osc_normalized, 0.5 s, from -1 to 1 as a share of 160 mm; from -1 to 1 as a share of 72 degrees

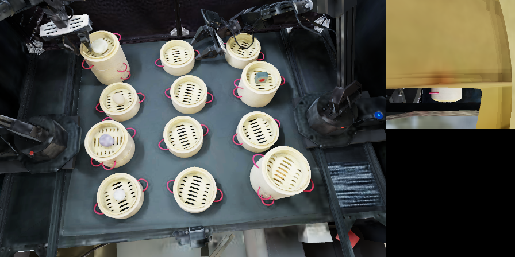R 330 -53 38, -14 86 -49, -99 -17 -1, 61. L 280 331 140, 0 -12 -99, -9 99 -12, 33. Camera -290 -3 778, 37 -2 -93, -8 -100 -2

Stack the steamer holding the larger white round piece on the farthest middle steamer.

[0.000, 0.003, 0.000, 0.000, 0.000, 0.000, -1.00, -0.001, 0.001, 0.001, 0.000, 0.000, 0.000, -0.05]
